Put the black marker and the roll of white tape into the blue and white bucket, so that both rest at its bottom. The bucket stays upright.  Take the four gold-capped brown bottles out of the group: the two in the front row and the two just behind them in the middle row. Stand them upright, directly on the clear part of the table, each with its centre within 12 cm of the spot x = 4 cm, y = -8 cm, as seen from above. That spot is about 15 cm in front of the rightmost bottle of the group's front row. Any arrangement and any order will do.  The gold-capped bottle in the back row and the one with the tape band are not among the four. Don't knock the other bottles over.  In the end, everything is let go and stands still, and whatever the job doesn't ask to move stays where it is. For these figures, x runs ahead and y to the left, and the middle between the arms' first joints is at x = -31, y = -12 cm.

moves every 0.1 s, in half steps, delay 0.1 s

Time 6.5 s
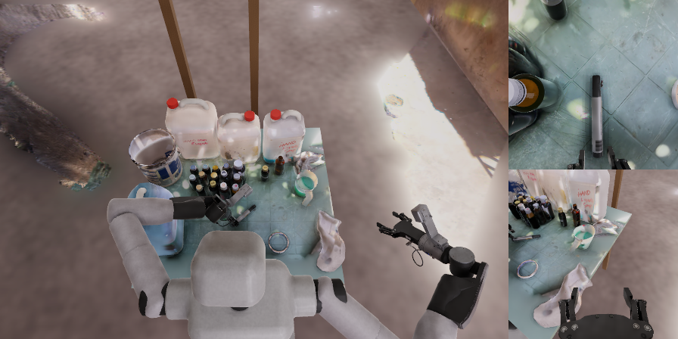C561 R616752339456558569585501553070e601722228 L472816360516597516570500428036e395713328

L503528497
L501524498
L500520497
L501512498
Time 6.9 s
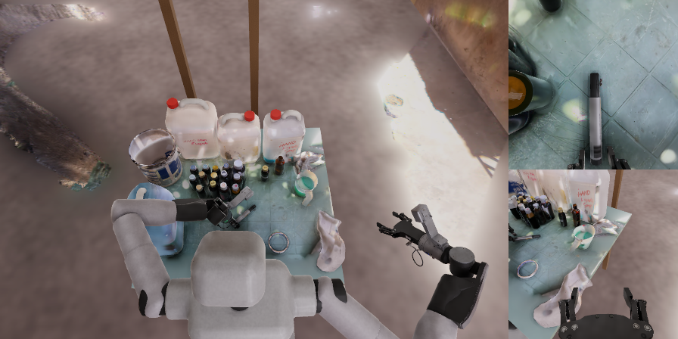C561 R616752339456558569585501553070e601722228 L473821359516597516570500428036e396716328

L500512500
L500512500
L498514499
L500514500
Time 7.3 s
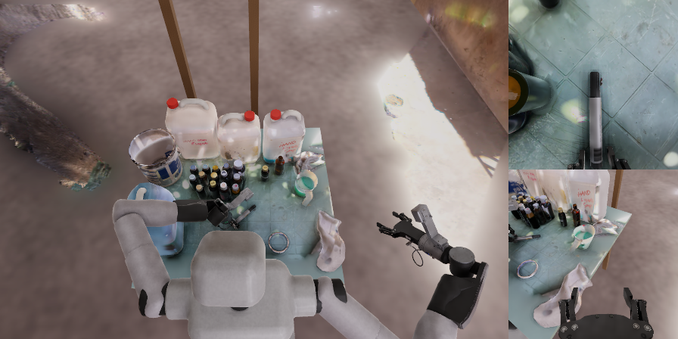C561 R616752339456558569585501553070e601722228 L473823359516597516570500428036e397717328

L500510500e500514497
L500504500e498512496
hold
hold
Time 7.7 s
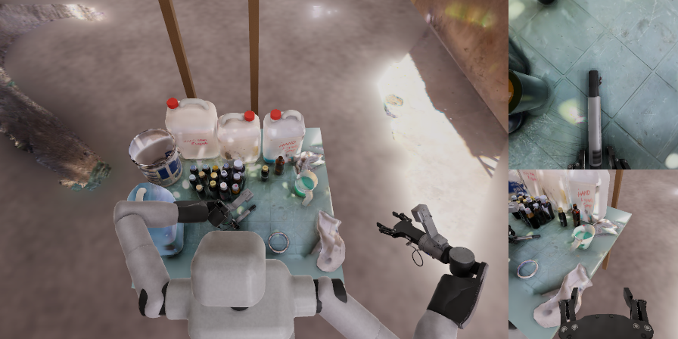C561 R616752339456558569585501553070e601722228 L473825358516597515570500428036e397719328

hold
hold
L499500502500502500464
L499500502500502500464
L500500500500500500477
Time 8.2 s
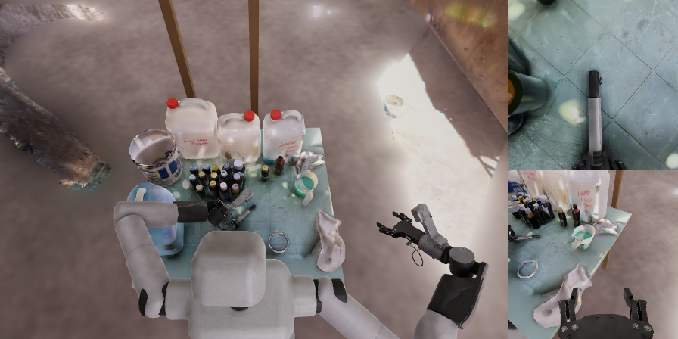C561 R616752339456558569585501553070e601722228 L473825359517597516569500428021e397719328

L500500500500500500482
L500500500500500500482
L500500500500500500482
L499480502499502502490
L499460502
L492440515503514505490
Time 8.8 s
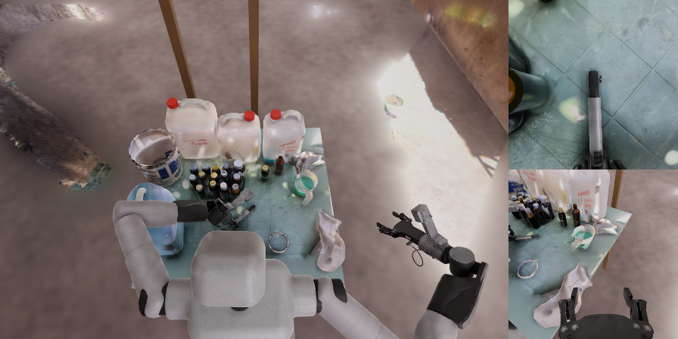C561 R616752339456558569585501553070e601722228 L472823358516598514569500428019e396717328

L484432521504528511490
L481440528502532515490
L478456531504534517490
L476468530504534517490
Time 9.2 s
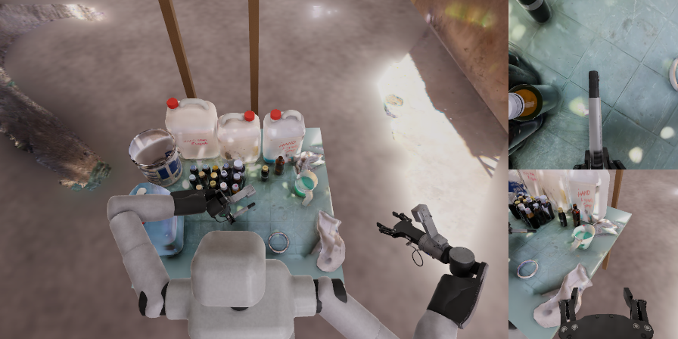C561 R616752339456558569585501553070e601722228 L469812362510599513554506416019e396709329

L473472527503534518490
L474470530501534517490
L472470532501534517490e536424510
L468468533503532518490e542418507
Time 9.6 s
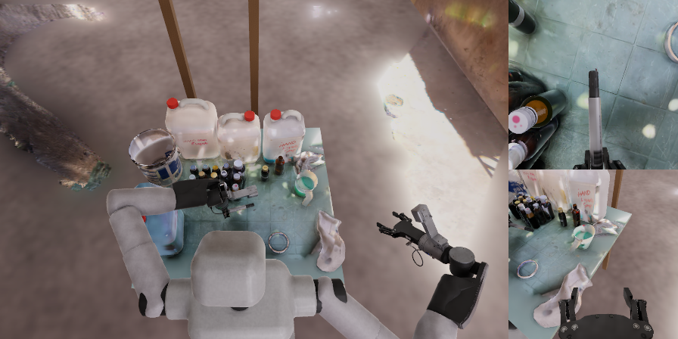C561 R616752339456558569585501553070e601722228 L464807367502599512530511405019e400700330

L465464536504534520490
L467464538503534518490
L467464535503534518490
L464464538503534518490e514464493
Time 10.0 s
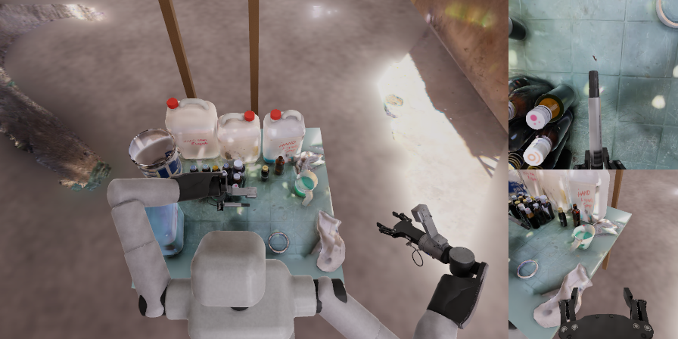C561 R616752339456558569585501553070e601722228 L458800373493599513504513401019e407686331

L464462538500534518490e507474492
L465462536500532516490
L463458539500534516490
L459456541500534518490e496480489
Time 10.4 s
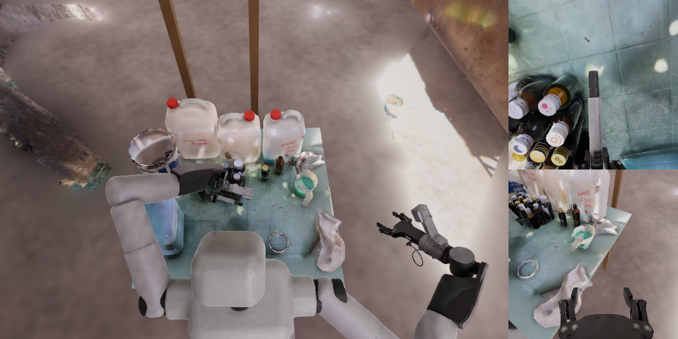C561 R616752339456558569585501553070e601722228 L451793380485598516477512404019e409680330

L455454545500532518490e485492490
L460454542497532513490
L457450545498532514490
L449444551498532517490e481496488
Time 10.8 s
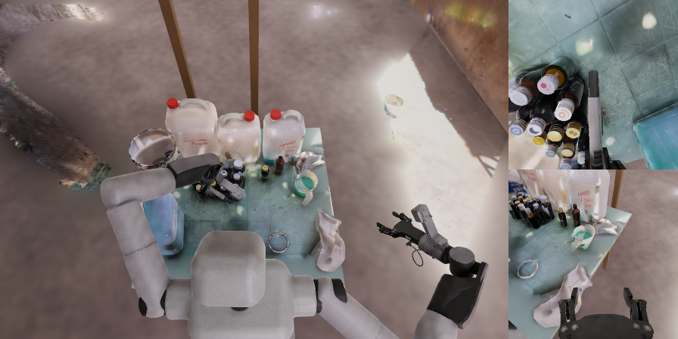C561 R616752339456558569585501553070e601722228 L442784389477596519452506413019e409676328

L447442552498532517490e474506490
L445440556495530512490
L441434558492532515490
L432426565495530517490
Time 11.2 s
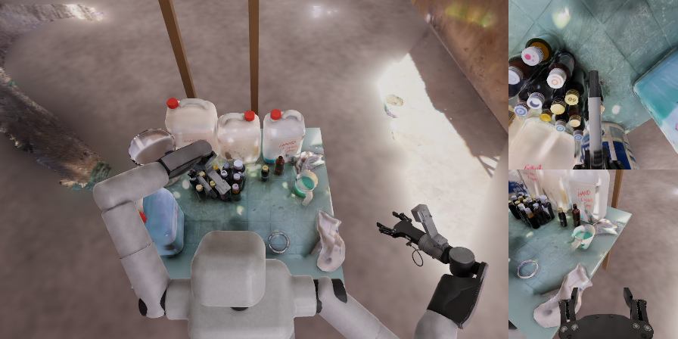C561 R616752339456558569585501553070e601722228 L431773399471593522431496428019e406675326

L433428564497528516490e489510501
L434428562497528516490e489516504
L443436559497530513490
L448442553498532514490
